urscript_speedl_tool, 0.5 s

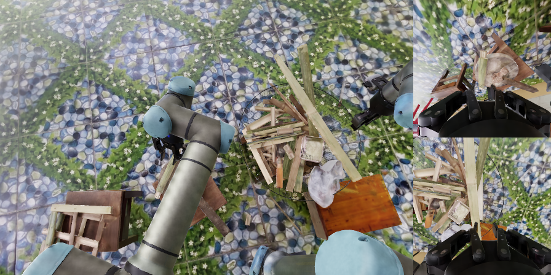R 538 720 246, 7 98 -17, 93 0 38, 42. L -139 801 137, -22 82 -53, 92 0 -39, 44. Camera 1180, 0 96 27, 100 0 0

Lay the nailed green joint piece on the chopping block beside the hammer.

halt
